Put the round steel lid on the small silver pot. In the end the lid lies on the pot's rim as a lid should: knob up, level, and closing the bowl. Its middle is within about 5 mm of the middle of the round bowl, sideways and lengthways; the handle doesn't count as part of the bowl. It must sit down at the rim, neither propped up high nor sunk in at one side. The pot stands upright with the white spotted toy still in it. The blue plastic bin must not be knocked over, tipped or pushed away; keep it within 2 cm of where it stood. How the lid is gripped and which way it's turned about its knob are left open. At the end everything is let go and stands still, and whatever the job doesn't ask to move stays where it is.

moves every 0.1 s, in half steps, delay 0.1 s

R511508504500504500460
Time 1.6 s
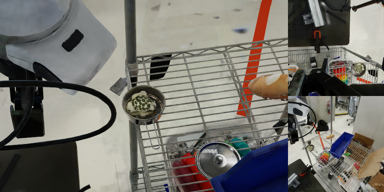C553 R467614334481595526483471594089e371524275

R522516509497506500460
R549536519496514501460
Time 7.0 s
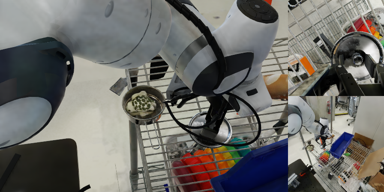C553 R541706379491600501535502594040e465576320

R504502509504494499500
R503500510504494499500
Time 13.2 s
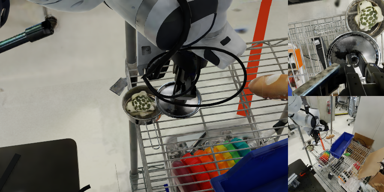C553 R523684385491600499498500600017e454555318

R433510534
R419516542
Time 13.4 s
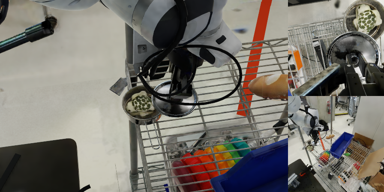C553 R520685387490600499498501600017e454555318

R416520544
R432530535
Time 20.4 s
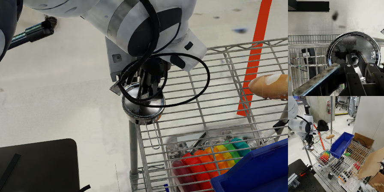C553 R505697394484599498484499599017e455560323

hold
hold
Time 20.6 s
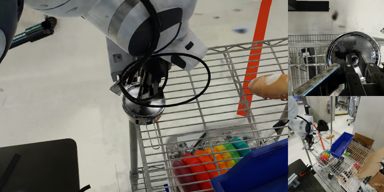C553 R505697394484599499484499599017e455560323

hold
hold
R499500498500500500540
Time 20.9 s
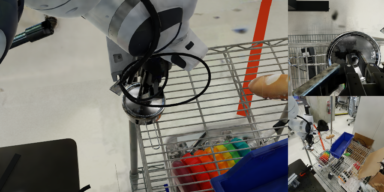C553 R505697394484599499484499599017e455560323

R499500498500500500540
R499496498500500500540
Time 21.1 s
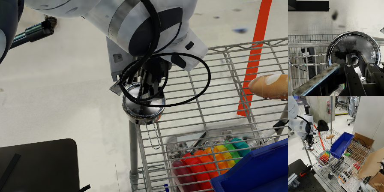C553 R505697394484599499484499599019e455560323

R499494498500500500540
R502480499500500500540
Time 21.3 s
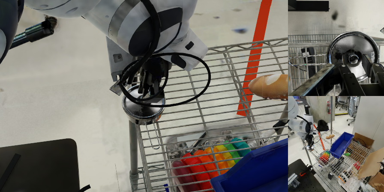C553 R505697394484599499484499599035e455560323

R503466498500500500540
R512438496500500500540
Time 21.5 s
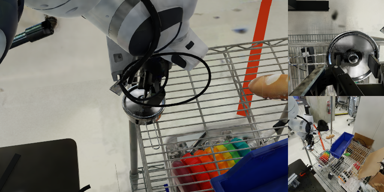C553 R505697395484599499484499599055e455560323

R517412493498500501530
R521388487497500502520
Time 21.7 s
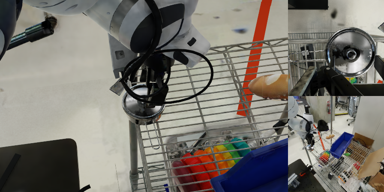C553 R506696395485599499484498599069e455560323

R523376483498500504511
R517388480
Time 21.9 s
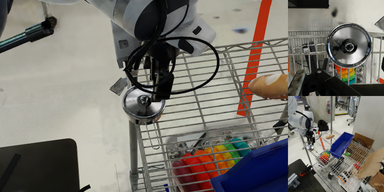C553 R509687396486599499484499599089e453557322

R512406479
R501436482
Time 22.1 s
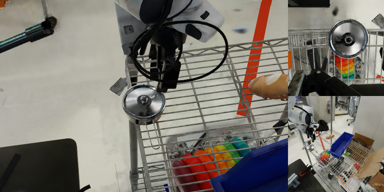C553 R512679395487599498484499599089e451553320

R494458485499500506500
R491476487500500507500
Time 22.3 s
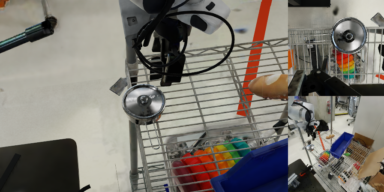C553 R513675395487599498484500599089e450552319

R487486489500500507500
R487488489500500507500
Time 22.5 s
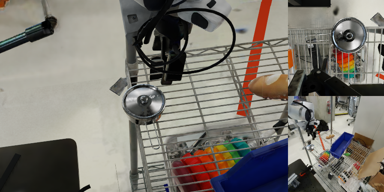C553 R513674395487599498484500599089e450551319

R489488488500500507500
R490488490
R490488490
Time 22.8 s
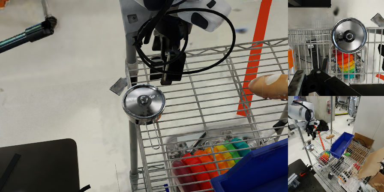C553 R513674395487599498484500599089e450551319

R491488492
R494490495
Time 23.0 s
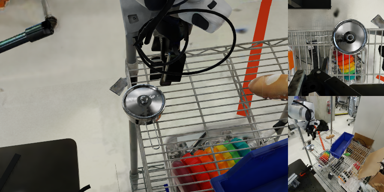C553 R513674394485599498484500599089e450551319

R493492498
R494496499
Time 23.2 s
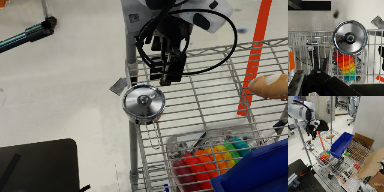C553 R513673393484599498484499599089e450551318

R494500499
R496502498
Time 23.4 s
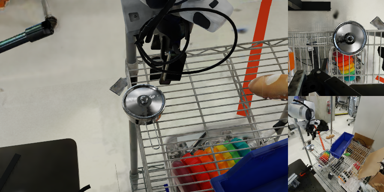C553 R512672394483599498484499599089e450551318

R498504497
R498504497
R498502497
hold
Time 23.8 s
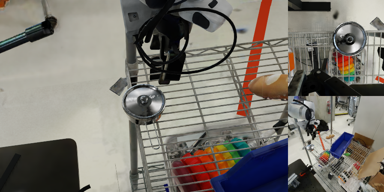C553 R512672394483599498484499599089e450550318

hold
hold
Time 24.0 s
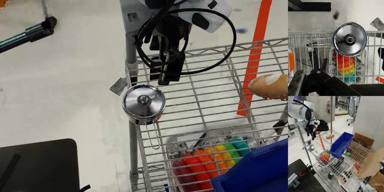C553 R512672393483599498484499599089e450550318

hold
hold
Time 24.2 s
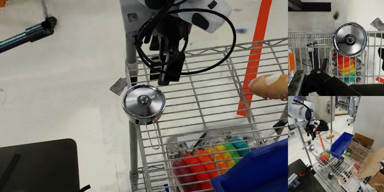C553 R512672393483599498484499599089e450550318

hold
hold
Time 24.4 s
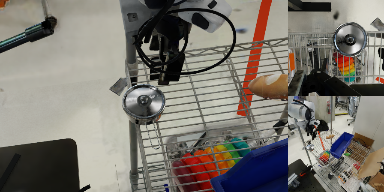C553 R512672393483599498484499599089e450550318

hold
hold
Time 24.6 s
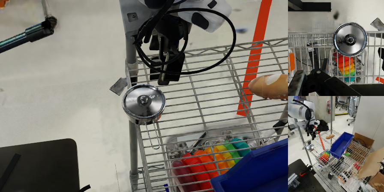C553 R512672393483599498484499599089e450550318

R503502500
R504502502
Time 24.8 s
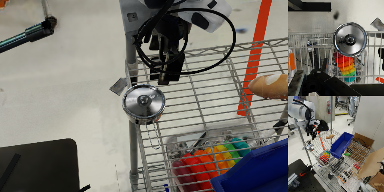C553 R512672393483599498484499599089e450550318

R504502502
hold
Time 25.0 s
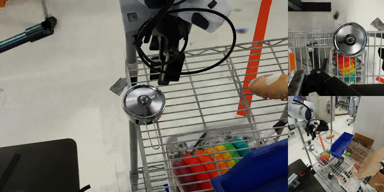C553 R512672393483599498484499599089e450550318

done
